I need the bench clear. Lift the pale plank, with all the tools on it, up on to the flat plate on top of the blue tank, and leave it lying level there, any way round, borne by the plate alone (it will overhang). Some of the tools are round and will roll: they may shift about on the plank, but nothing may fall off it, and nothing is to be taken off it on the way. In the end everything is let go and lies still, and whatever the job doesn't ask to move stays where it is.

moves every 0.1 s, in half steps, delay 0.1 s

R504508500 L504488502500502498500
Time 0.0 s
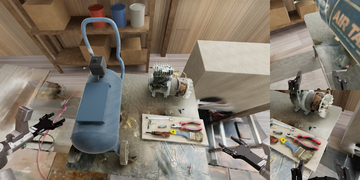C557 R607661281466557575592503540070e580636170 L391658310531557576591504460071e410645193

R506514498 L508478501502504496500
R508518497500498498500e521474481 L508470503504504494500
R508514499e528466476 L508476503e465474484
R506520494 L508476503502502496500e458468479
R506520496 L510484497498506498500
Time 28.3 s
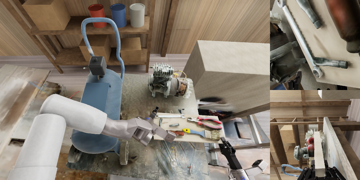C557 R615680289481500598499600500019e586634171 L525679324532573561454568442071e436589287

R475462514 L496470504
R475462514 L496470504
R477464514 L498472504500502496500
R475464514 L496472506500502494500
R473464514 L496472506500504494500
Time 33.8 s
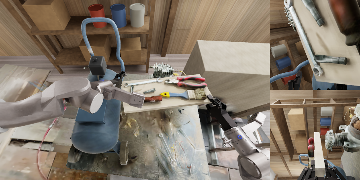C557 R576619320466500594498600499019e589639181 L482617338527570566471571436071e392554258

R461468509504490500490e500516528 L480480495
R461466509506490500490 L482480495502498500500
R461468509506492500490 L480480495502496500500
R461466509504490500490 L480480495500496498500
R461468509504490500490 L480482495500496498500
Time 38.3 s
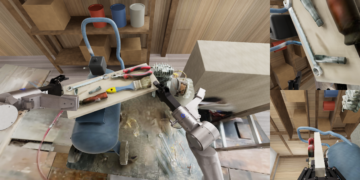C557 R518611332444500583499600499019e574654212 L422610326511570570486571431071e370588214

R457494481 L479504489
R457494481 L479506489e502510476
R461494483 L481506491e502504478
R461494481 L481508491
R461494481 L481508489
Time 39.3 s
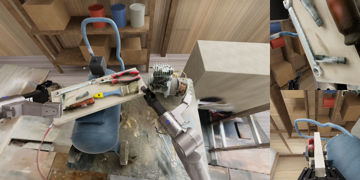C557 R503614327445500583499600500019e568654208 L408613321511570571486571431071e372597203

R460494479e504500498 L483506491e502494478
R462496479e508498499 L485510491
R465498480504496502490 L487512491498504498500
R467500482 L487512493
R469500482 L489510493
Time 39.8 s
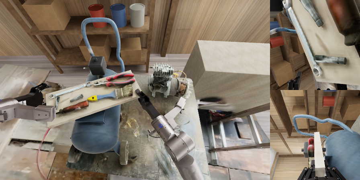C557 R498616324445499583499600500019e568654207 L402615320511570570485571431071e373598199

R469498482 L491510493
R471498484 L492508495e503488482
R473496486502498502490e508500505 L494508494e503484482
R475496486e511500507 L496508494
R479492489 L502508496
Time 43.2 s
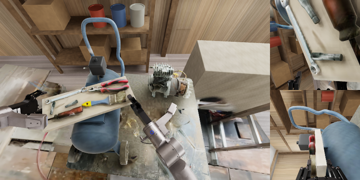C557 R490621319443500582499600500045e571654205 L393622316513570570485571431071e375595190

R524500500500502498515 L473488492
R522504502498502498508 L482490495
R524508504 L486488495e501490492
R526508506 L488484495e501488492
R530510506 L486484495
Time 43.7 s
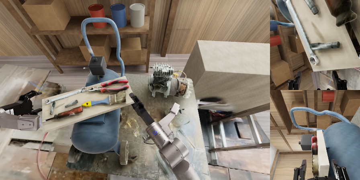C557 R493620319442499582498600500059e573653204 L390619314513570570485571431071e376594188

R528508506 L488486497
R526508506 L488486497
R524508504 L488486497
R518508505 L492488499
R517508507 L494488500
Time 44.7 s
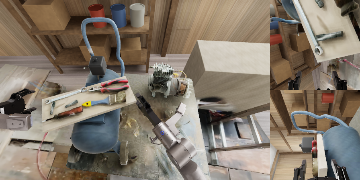C557 R499620319442499582499600500059e577652202 L387615313513570570485571431071e376592188

R519508507 L496490498
R519510507 L494490498
R519508507 L494490498
R519508507 L494488500
R521508507 L496488500e500486496
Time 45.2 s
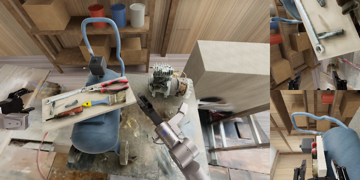C557 R501620319442499582499600500059e578651202 L387613313513571570485571431071e375592188

R519508507 L496488500e500486496
R517508507e497500490 L494494498
R514508505e495500492 L496496498
R512508505
R510506505
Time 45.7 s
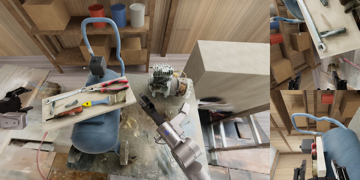C557 R503620319442500582499600500059e578651201 L387611313513570570485571431071e375590188

R509506507
R509508507
R511508507
R508506505
R504504504
R502504502
hold
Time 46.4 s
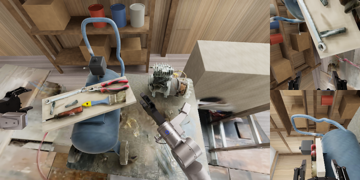C557 R504620319443500582499600499059e578651200 L386611313513570570485571431071e375590188

hold
hold
hold
hold
hold
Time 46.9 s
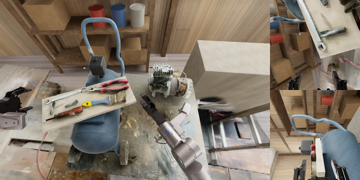C557 R504620320443500582499600499059e578651200 L386611313513570570485571431071e375590188

hold
hold
hold
hold
hold
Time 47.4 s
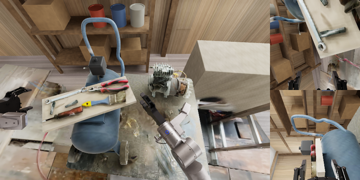C557 R504620320443500582500600499059e578651200 L386611313513570570485571431071e375590188

hold
hold
hold
hold
hold
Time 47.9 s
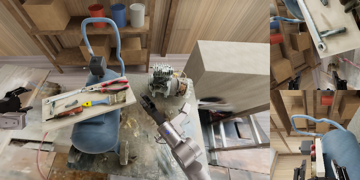C557 R504620320443500582500600499059e578651200 L386611313513570570485571431071e375590188

done
